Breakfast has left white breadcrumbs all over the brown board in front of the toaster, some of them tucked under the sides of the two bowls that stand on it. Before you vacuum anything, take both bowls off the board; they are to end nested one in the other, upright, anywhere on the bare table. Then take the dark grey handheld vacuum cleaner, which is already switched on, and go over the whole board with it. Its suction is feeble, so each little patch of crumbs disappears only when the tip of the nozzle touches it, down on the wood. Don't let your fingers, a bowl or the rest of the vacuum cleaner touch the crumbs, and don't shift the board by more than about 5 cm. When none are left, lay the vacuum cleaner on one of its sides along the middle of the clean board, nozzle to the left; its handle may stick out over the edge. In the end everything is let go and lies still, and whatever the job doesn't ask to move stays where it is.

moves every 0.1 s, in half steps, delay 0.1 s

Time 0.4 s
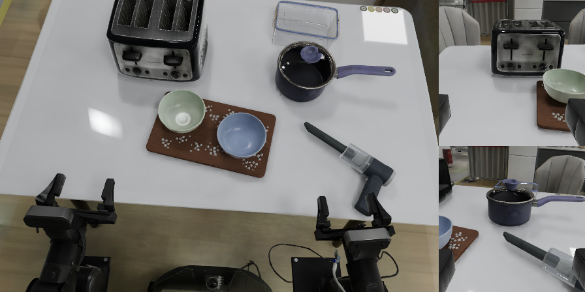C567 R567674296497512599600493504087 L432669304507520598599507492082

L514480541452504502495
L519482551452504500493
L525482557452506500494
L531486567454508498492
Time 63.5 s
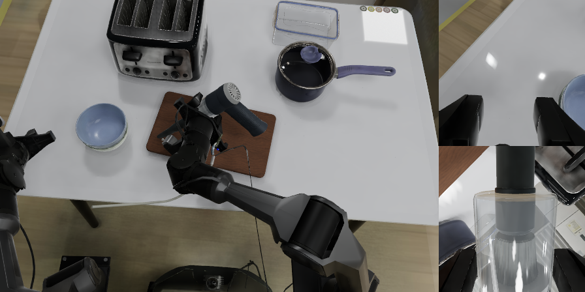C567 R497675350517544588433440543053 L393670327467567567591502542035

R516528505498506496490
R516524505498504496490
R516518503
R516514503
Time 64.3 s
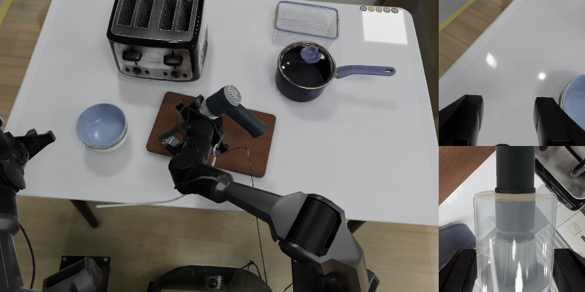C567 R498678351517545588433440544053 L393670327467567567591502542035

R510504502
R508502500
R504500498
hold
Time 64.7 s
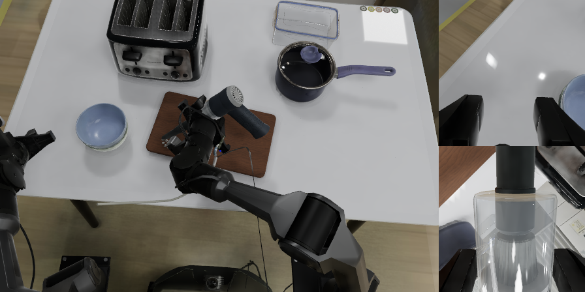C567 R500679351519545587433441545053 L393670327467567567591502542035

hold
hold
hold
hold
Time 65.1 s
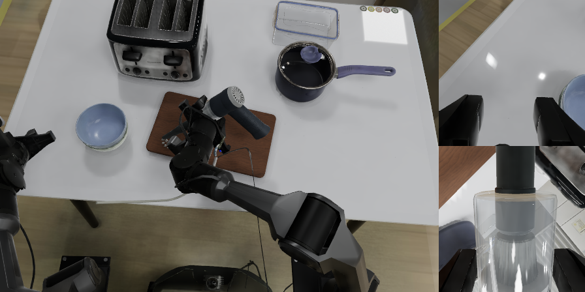C567 R500679351520545587433441546053 L393670327467567567591502542035

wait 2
R494512496500498500490
R490526494502496500490
R494528492
R496528492
R496522492
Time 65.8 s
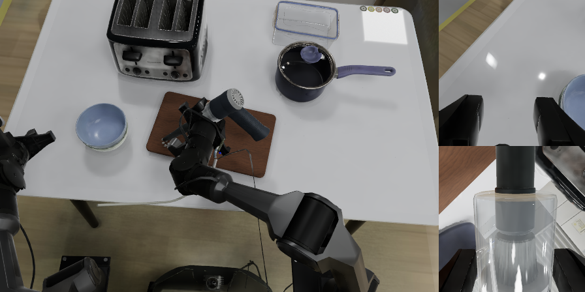C567 R500682350520545587433441546053 L393670327467567567591502542035

R496518494
R501510488
R505506480500498502490
R509502478
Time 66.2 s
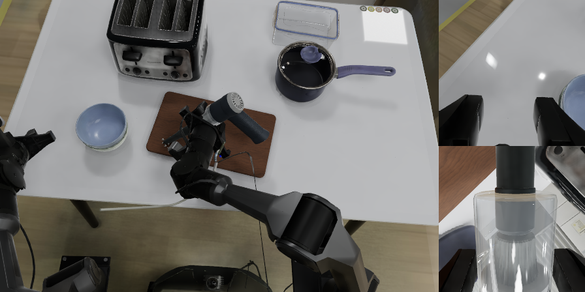C567 R500684349520545587434440545053 L393670327467567567591502542035

R509498480
R507478484500498498490
R507460486
R506450494
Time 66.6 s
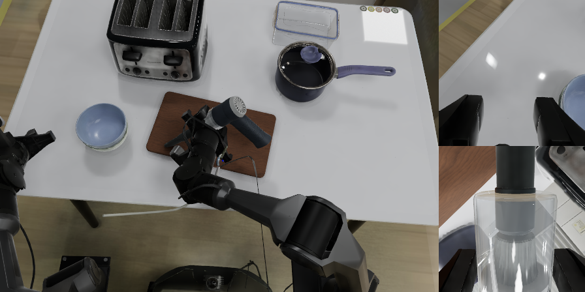C567 R501682347519545587433441545053 L393670327467567567591502542035

R508446500
R506460502
R506476500
R504488498
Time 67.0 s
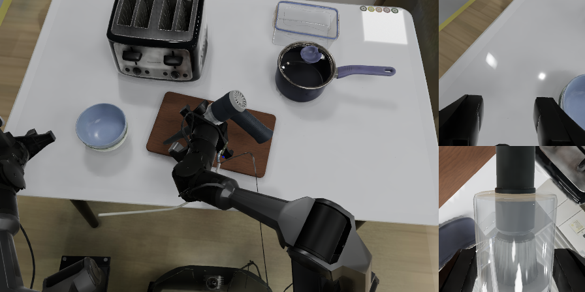C567 R501676347519545587432441544053 L393670327467567567591502542035

R504492498
R504492498
R502492498
R502494498
R502496500
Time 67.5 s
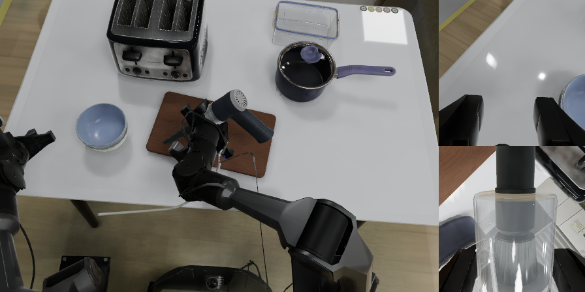C567 R501676346519545587433441545053 L393670327467567567591502542035

hold
hold
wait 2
R518516505488510507490
R537530510479522513490
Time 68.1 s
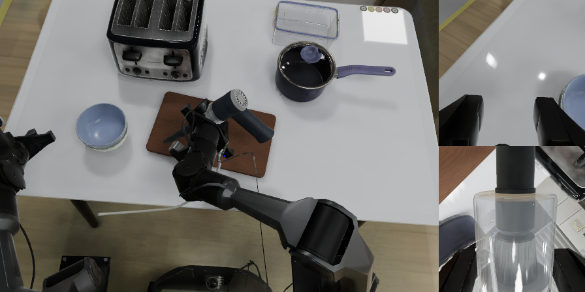C567 R502676346519546587433441546053 L393670327467567567591502542035

R547540514471530519490
R549544516467534522490
R543548514465532524490
R535554510465528526490
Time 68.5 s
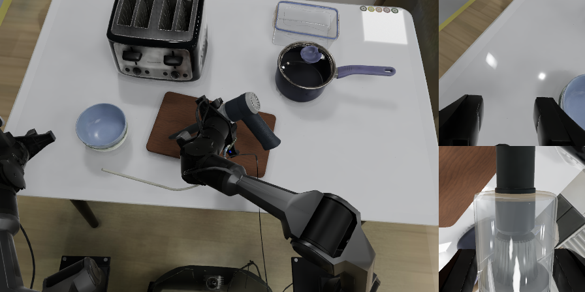C567 R510680348528561574451443566053 L393670327467567567591502542035

R524554507465526528490
R516552505465524530490
R506552506468524534490
R500552504468522536490
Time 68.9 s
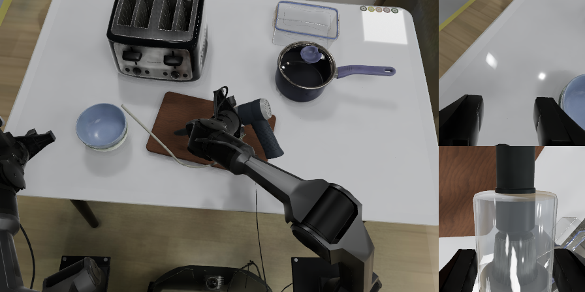C567 R515686348530577556471451582053 L393670327467567567591502542035

R494554506468522540490
R488556507468522542490
R480554509470522544490
R474552509472522545490
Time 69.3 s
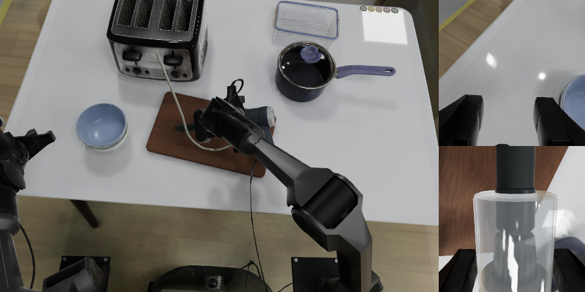C567 R517692348523590538491463592053 L393670327467567567591502542035

R469546512474522549490
R463540514476522551490
R459536516478520551490
R457532518480520549490
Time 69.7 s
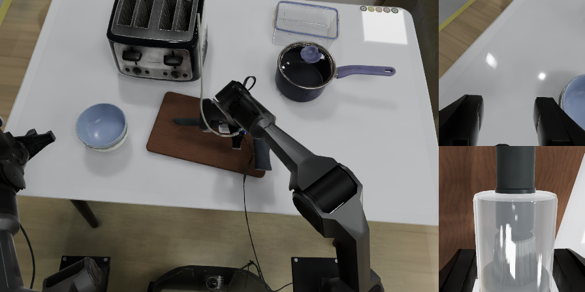C567 R516698349509597523509476597053 L393670327467567567591502542035

R459524514486514539490
R461520512492510532490
R460518510493508526490
R460518510493508526490
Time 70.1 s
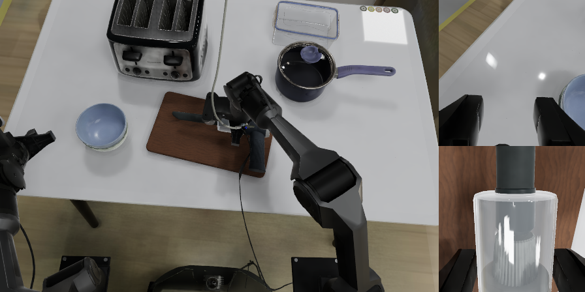C567 R515701350501599516517484597053 L393670327467567567591502542035

R460518510495508526490
R462518508495508522490
R462518508497508520490
R462514508497506520490
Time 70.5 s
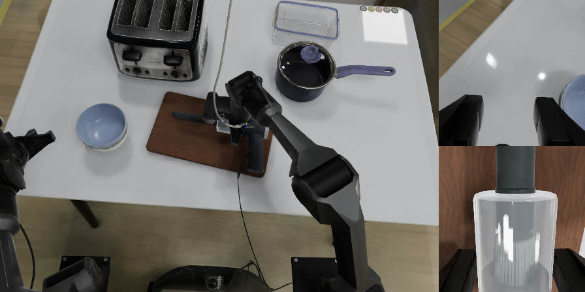C567 R515704351500599513518487598053 L393670327467567567591502542035

R464510506499506520490
R466504506499506520490
R466500506501506520490
R466500506501506520490
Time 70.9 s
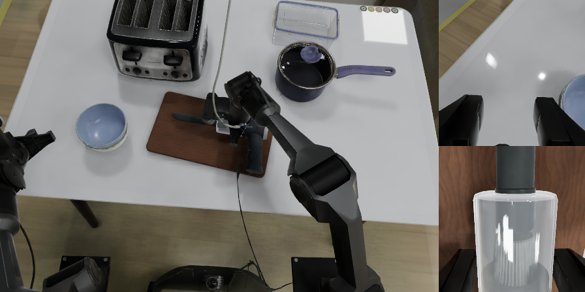C567 R514705351500599512518488598053 L393670327467567567591502542035

R464500506501506520490
R464500506501506520490
R470500503501506518490
R476500503501504514490
R484500503500504510490
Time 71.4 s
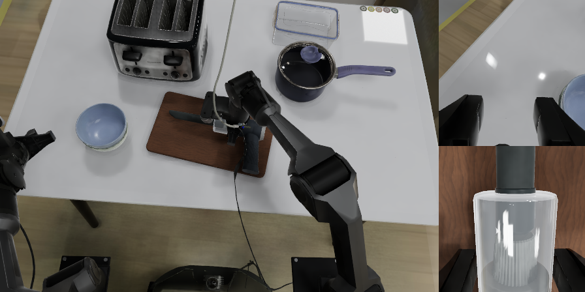C567 R511705351493599512521489597053 L393670327467567567591502542035

R492502498
hold
hold
hold
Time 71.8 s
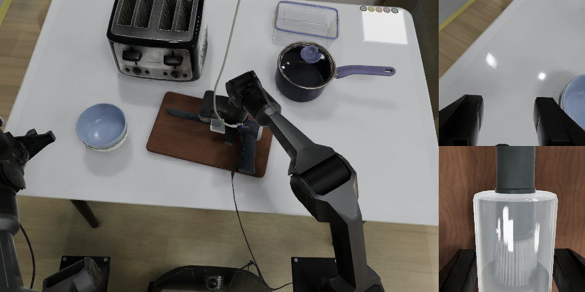C567 R510705351492599512522490597053 L393670327467567567591502542035

hold
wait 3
R500512500
R502526500498498498490
R502526500
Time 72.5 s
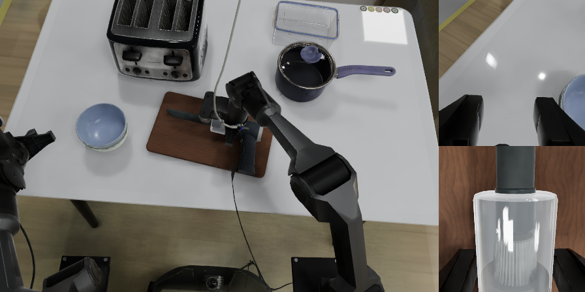C567 R510707351492599512522490597053 L393670327467567567591502542035

R502522500
R502516498498500498522
R500510498500500500522
R500508500500500500518
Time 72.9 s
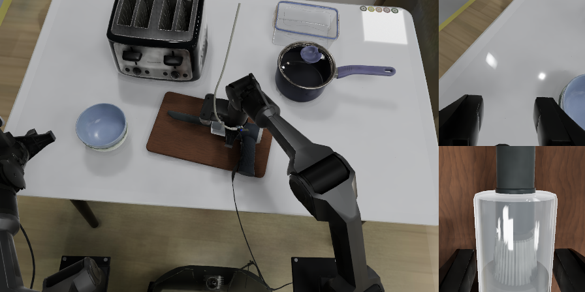C567 R511709351492599512522490597071 L393670327467567567591502542035

R500508498
R502510496
R502510496
R502508496
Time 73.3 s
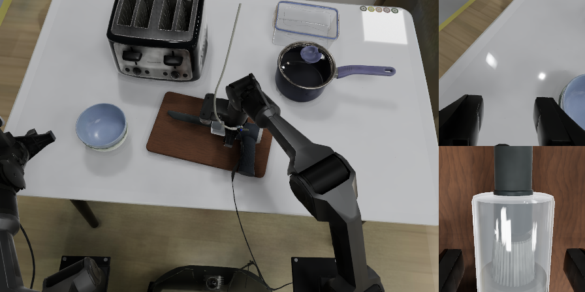C567 R510709351492599512522490597073 L393670327467567567591502542035

R502484496500498500506
R502460494502498500506
R507428488508500506500
R511406481514500509500
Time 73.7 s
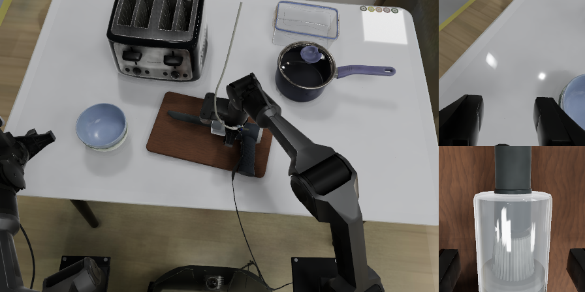C567 R511704351491599514522488597079 L393670327467567567591502542035

R524406459519500511500
R533416442521500511500
R541430428521498511500
R542436426521498511500
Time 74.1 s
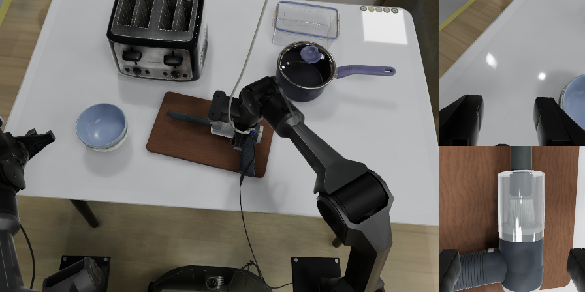C567 R516688341485596524523480595079 L393670327467567567591502542035

R535452440516498509500
R526466459512500507500
R511486481508500504500
hold
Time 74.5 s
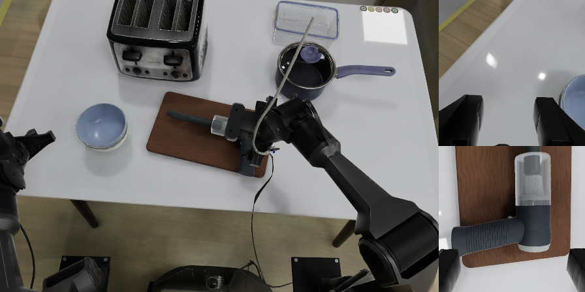C567 R522680331480593531525474593079 L393670327467567567591502542035

R496510508
R492514510
R492514510
R494512508
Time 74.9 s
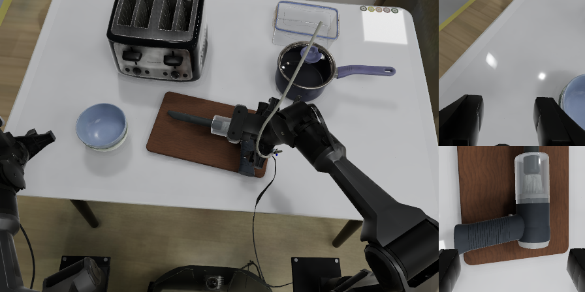C567 R522679332480592533525473593079 L393670327467567567591502542035

R496514506
R496510504
R498506502
hold
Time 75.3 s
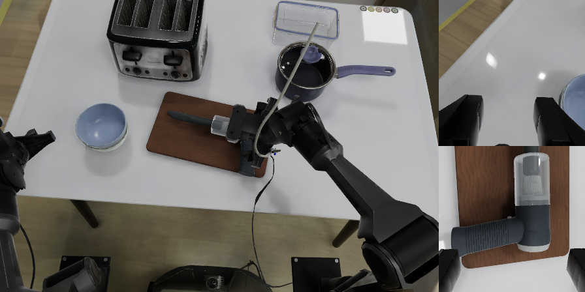C567 R521681332480593532525473593079 L393670327467567567591502542035

hold
hold
hold
hold
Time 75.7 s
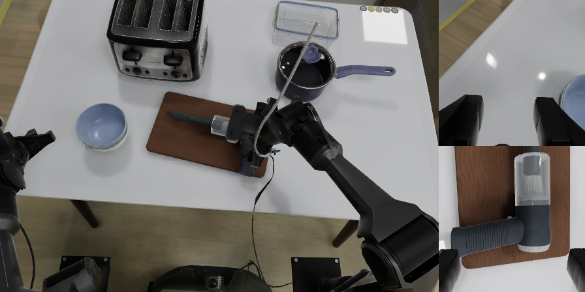C567 R521681332480593532525473593079 L393670327467567567591502542035

hold
hold
hold
hold
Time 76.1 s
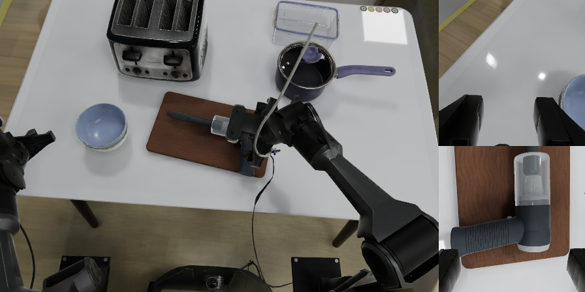C567 R522681332480593532525473593079 L393670327467567567591502542035

hold
hold
hold
hold
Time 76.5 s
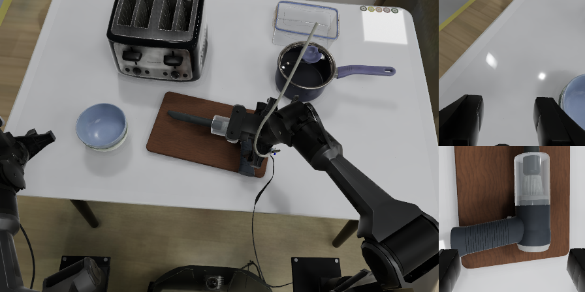C567 R522681332480593532525473593079 L393670327467567567591502542035

done
